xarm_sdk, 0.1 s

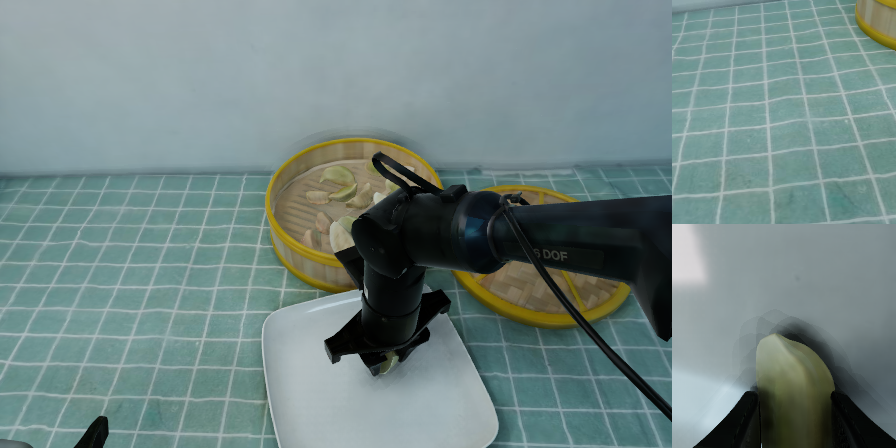R 286 -30 25, 0 1 -100, 42 -91 -1, 28. L 169 279 136, 91 -7 -40, -12 -99 -9, 99. Camera 14 13 538, 69 2 -72, -1 -100 -3
right.set_servo_cartesian([286.1, -30.3, 24.5, -179.6, 0.1, 24.8])
right.set_gripper_position(239)
left.set_servo_cartesian([168.8, 278.7, 136.0, -167.2, -65.9, -18.5])
left.set_gripper_position(850)

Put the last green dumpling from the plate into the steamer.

right.set_servo_cartesian([289.7, -30.6, 61.7, -179.6, 0.1, 24.8])
right.set_gripper_position(194)
left.set_servo_cartesian([168.9, 278.6, 136.2, -167.3, -65.9, -18.4])
